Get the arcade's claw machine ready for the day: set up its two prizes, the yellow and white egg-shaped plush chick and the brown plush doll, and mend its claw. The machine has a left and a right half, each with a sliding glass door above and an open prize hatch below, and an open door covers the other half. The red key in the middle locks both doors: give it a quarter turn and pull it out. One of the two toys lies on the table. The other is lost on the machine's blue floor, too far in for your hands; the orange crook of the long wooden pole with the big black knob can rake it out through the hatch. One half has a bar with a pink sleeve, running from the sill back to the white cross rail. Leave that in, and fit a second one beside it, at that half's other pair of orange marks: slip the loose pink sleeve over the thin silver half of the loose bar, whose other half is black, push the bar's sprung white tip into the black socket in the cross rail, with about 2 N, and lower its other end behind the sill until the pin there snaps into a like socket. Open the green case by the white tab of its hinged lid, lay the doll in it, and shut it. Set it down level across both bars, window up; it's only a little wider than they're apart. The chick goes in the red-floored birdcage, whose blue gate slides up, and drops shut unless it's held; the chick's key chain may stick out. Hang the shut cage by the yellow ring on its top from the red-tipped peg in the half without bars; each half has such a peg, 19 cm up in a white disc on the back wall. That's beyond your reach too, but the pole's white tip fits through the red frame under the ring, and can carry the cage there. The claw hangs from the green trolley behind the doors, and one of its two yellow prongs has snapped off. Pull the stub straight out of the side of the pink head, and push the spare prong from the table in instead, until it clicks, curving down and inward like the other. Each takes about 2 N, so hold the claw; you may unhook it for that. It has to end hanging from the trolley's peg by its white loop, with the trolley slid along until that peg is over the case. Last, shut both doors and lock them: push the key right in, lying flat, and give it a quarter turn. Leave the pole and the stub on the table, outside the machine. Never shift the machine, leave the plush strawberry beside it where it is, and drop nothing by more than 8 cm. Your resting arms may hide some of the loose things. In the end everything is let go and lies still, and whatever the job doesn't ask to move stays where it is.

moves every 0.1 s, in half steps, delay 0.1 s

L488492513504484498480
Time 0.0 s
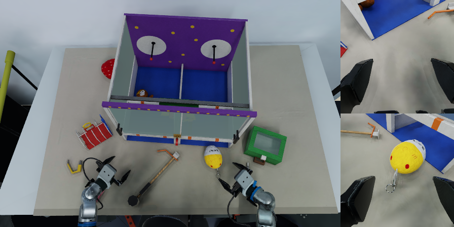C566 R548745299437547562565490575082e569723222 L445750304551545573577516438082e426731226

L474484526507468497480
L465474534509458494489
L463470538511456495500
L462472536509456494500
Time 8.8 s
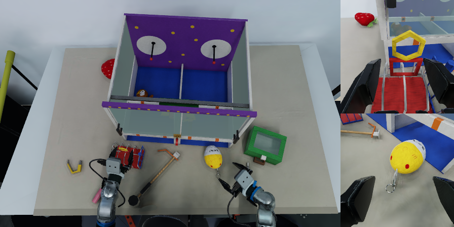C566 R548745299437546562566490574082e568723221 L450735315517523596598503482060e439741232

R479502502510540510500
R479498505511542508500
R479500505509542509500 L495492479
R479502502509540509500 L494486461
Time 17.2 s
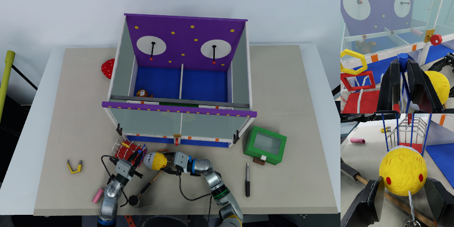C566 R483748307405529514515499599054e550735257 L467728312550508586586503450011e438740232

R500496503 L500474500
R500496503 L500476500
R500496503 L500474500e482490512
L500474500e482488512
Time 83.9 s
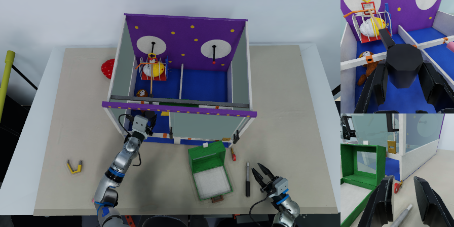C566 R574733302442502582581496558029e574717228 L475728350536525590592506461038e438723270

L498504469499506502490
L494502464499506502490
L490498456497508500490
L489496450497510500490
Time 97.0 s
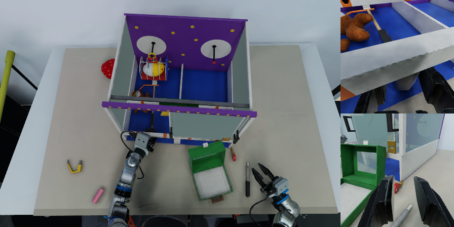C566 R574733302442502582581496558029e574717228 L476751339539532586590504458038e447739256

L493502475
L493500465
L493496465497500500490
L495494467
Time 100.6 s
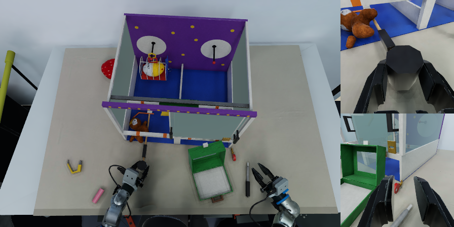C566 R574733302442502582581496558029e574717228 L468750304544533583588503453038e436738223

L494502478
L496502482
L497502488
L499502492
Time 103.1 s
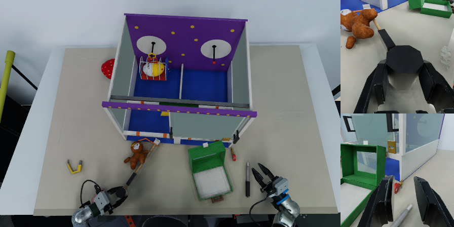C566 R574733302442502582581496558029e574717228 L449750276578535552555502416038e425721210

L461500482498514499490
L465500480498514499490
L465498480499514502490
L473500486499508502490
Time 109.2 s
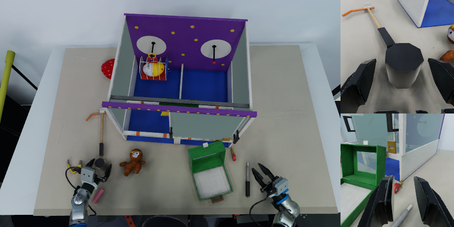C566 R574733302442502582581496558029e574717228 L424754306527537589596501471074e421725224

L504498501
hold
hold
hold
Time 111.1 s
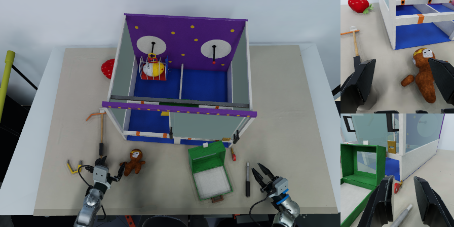C566 R574733302442502582581496558029e574717228 L442739306528533590595502470074e419720221

L558510505483500500500
L540514499486500499500
L528520498477498501500
L524522500468498504500
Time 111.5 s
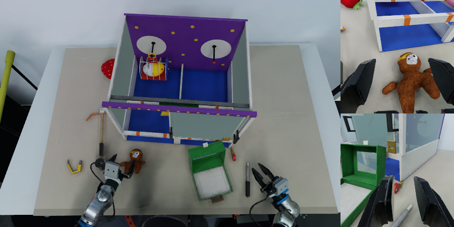C566 R574733302442502582581496558029e574717228 L451739308527539588596499471074e419721228

L520520497470500503500
L516528492467500501500
L511526495470498501500
L508522499469498502500
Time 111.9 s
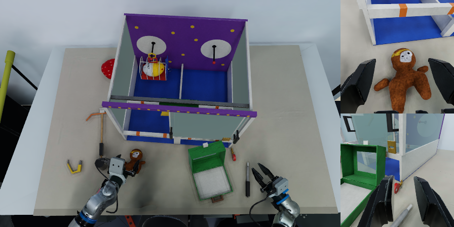C566 R574733302442502582581496558029e574717228 L455741308527552581596495472074e418720236

L505528496468496504500
L506526495469496502500
L506526495469496502500
L502520494476498502500
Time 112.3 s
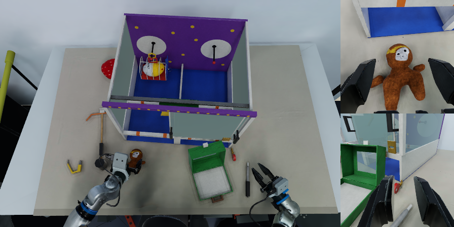C566 R574733302442502582581496558029e574717228 L457743308525565572596492474074e418718243

L498514496486498502500
L497510498494498501500e505506504
L496502502
L495500504
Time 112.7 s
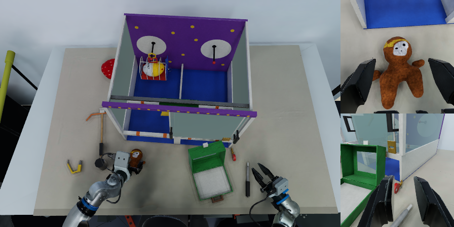C566 R574733302442502582581496558029e574717228 L458746307525571566596490475074e418717246

L494496505
L495498504
hold
hold
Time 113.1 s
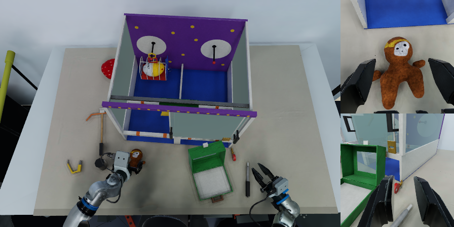C566 R574733302442502582581496558029e574717228 L457745308524571567596490475074e418718246

hold
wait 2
L506520516500502500496
L509542531
L512552538
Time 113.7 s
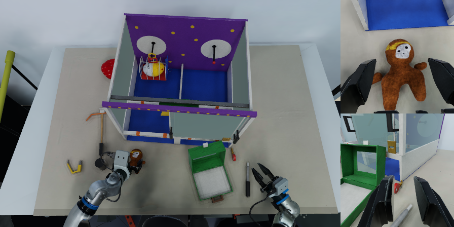C566 R574733302442502582581496558029e574717228 L457746310524570567596490475073e419719247

L510554534
L508536520497502500494
L504518508497502500494
L503506500500502500488
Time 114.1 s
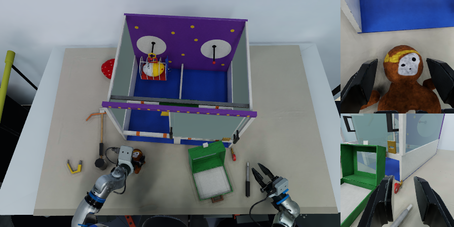C566 R574733302442502582581496558029e574717228 L459754315524571566596490475068e423723250

L503500500500502500488
L503500500500500500488
L504500498500500500488
L503500500500500500488
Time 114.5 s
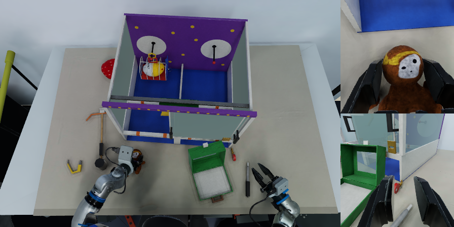C566 R574733302442502582581496558029e574717228 L459754315524571566596490475051e423723251

L506500499501502498488
L506500499501502498488
L503500500500502500488
L501500498500500500494
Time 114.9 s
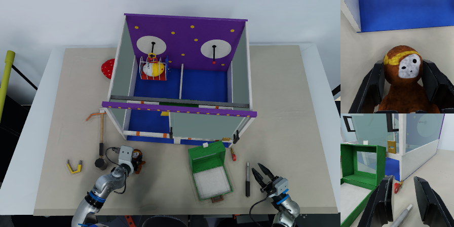C566 R574733302442502582581496558029e574717228 L459754315525571566596490474044e423723251

L501500498500500500494
L500500500500500500494
L500500500500500500504
hold
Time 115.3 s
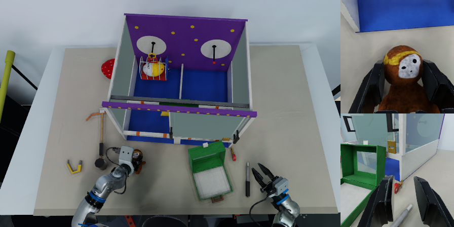C566 R574733302442502582581496558029e574717228 L459754315525571566596490474044e422723251

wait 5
L502468487500506500500
L504436474500514500500
L534438463498524499500
L561458463498528499500
L576476463498530499500
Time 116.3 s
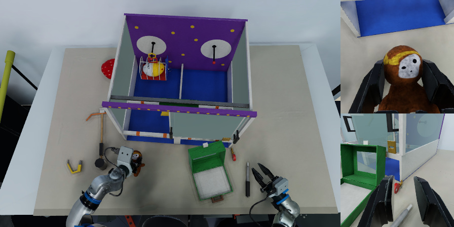C566 R574733302442502582581496558029e574717228 L462746311530571564594491466044e420719251

L577492462497530500500
L578498463497530500500
L581502462497530500500
L554504472497520500500
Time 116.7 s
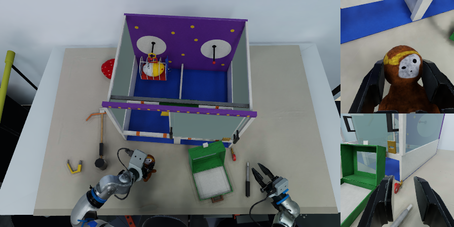C566 R574733302442502582581496558029e574717228 L475743306542570558586490450044e423720256

L554506472496520502500
L561504470496524502500
L580500464497530500500
L553506471496520502500
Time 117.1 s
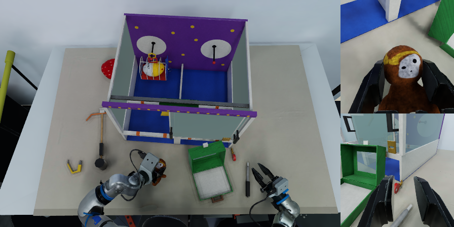C566 R574733302442502582581496558029e574717228 L487742301549570551578490438044e428722262

L553506471496518502500
L561504470498520503500
L577500464499524502500
L550504475498516503500e529494528
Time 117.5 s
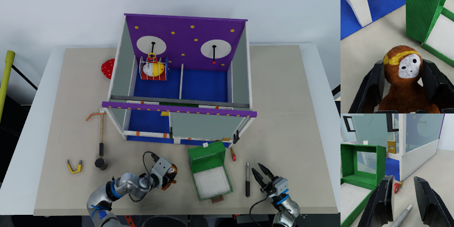C566 R574733302442502582581496558029e574717228 L498742296556570544569490429044e435723267

L549506476498514503500e529494525
L559504476497514500500
L578504467498518499500
L550504479499510502500
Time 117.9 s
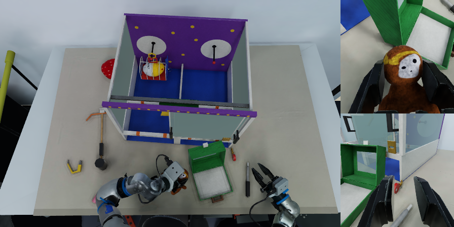C566 R574733302442502582581496558029e574717228 L509741291560570537561490421044e442723272

L550504482500510500500
L558502480500510500500
L577500474501514498500
L552500483502508501500
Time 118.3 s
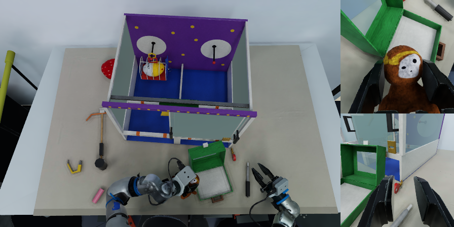C566 R574733302442502582581496558029e574717228 L519742287564570532555489417044e451725275

L553506499
L562508510502496504500
L578508512
L551508515500494503500
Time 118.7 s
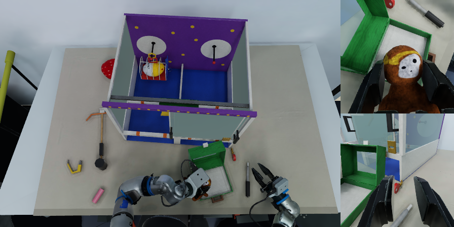C566 R574733302442502582581496558029e574717228 L530742286564570531553489416044e461725276

L539510521502490501500
L535508523502490501500
L538504522502490501500
L530504524502492501500
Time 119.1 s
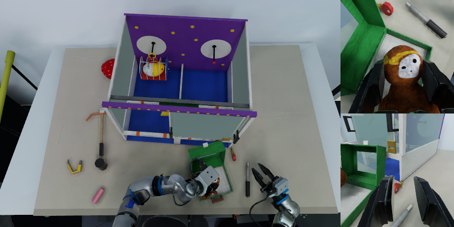C566 R574733302442502582581496558029e574717228 L538744289561571534557490419044e469724276

L524504518502494501500e529500491
L521502515503494500500e524502490
L520498510
L515498513502496501500
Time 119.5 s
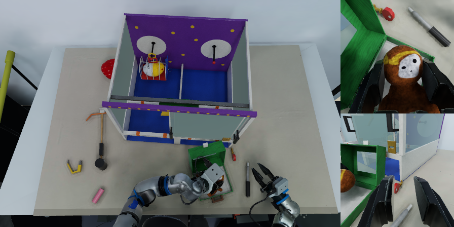C566 R574733302442502582581496558029e574717228 L542745291560571536560490421044e474724275

L517496510502496501500
L520496510
L514496508503496500500
L509496504
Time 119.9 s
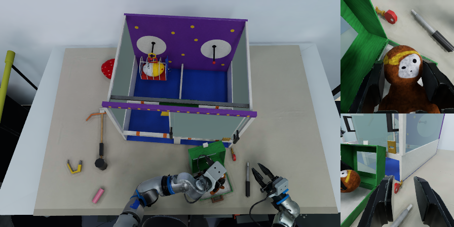C566 R574733302442502582581496558029e574717228 L544746293558572538563490423044e476723275

L507494500
L506496499
L507496497
L507494497
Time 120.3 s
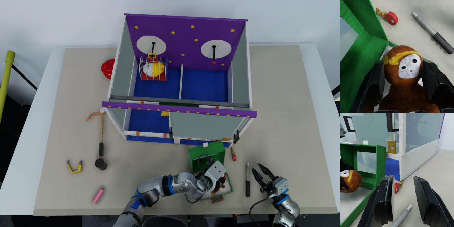C566 R574733302442502582581496558029e574717228 L544745293558572539563490423044e476723275

L503496500
hold
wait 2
Re486526495
Re471550499
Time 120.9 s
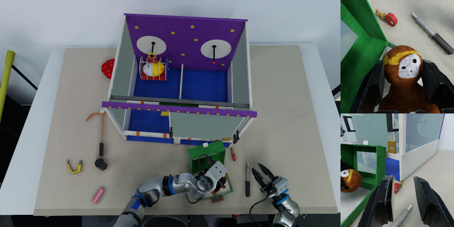C566 R574733302442502582582497558029e574718228 L545745293558572539563491423044e477722275

Re473546500
R506494502
hold
R498506499
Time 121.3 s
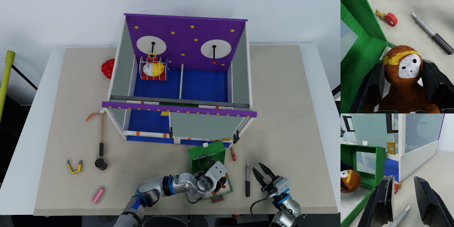C566 R575733302442503582581495558029e571723228 L545745293558572539563491423044e477722275

R498506499
hold
hold
hold
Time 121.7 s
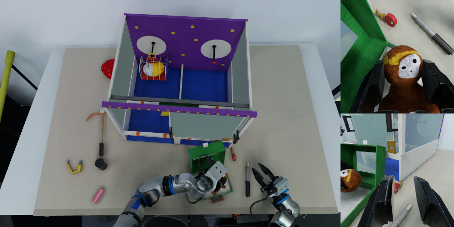C566 R575734302442503582582496558029e570724228 L545745293558571539563491423044e477722275

hold
hold
L501512506500492500490
L500524510500484500490
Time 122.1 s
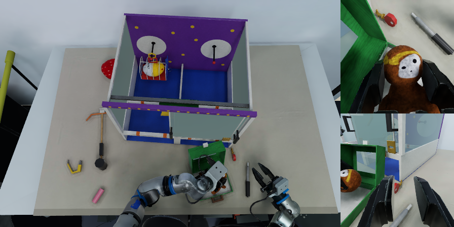C566 R575734302442502582582496558029e570724228 L545745293558571540563491423044e477723275

L499532509498486499490
L498532506500492500490
L499530502
L499532502
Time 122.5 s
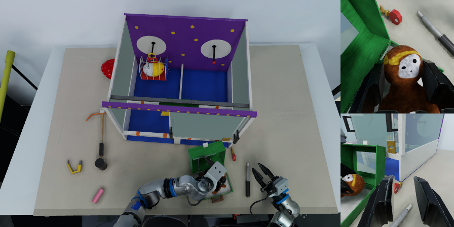C566 R575734302442502582582496558029e570724228 L545749295556571543568491427044e477725273

L499524502
L496514502
L497508500497500500518
L498508499497500500518
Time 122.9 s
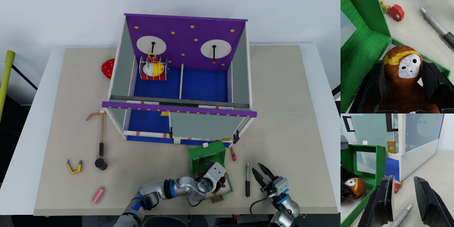C566 R574734302442502582582496558029e570724228 L545752295556570544568491427046e477726272

L500506497497500500512
L498506499
L498504499
L498504499
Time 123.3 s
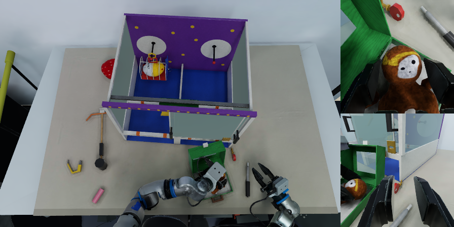C566 R574734302442502582582496558029e570724228 L545752295556571543568491427060e476726272

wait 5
L495482496
Re505490496 L490462493
Re506490495 L489444487
L489438487
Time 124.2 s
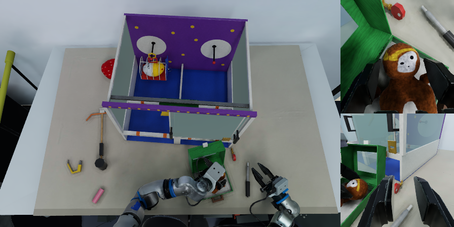C566 R574733302441503581581496559029e570724228 L543750294555572543569491428061e476725273

L489438487
L489438487
L469440495508498496500
L451440499516494492500e478516496
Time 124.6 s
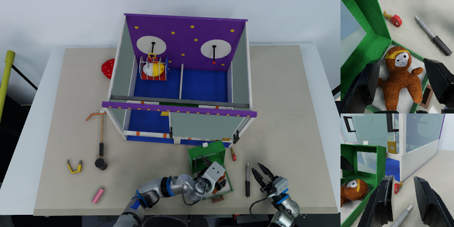C566 R574733302442502581581496558029e571723228 L541740293555571544569491428061e476724274

L444442499519494487500e469522495
L440440504522492486500
L438438507525492486500
L440442504524492488500
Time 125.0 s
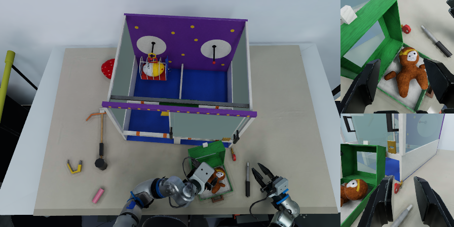C566 R574734302442502581581496558029e571723228 L531731294556562555573495431061e470725274

L441446507522492486500e425464532
L439454510519492487500
L443458511518492486500
L441460524521490485500
